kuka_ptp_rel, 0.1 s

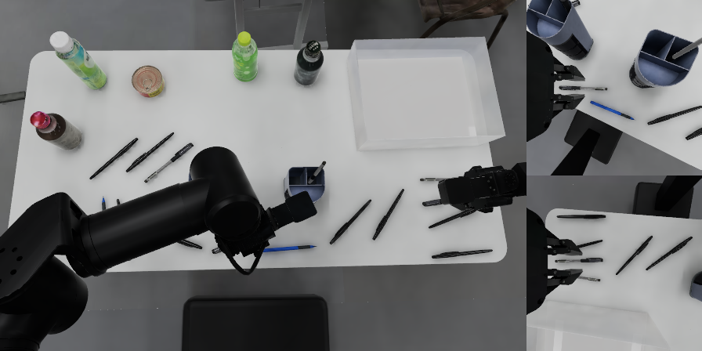R joints -36 -68 57 -83 12 4 67, 415 -461 83, 2 4 -100, 99 11 3, 29. L joints -62 16 -83 -86 98 85 37, 345 11 78, 2 -2 -100, -93 -38 -2, 29. Camera 302 6 847, 22 -4 -98, -4 -100 3

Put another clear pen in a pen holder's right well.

R: PTP_REL {A1 -0.03, A2 0.05, A3 0.07, A4 0.61, A5 0.06, A6 -0.61, A7 -0.12}
R: GRIP(29.8)
L: PTP_REL {A1 -2.10, A2 -0.01, A3 -3.27, A4 -0.02, A5 1.30, A6 -2.53, A7 -1.54}
L: GRIP(30.1)
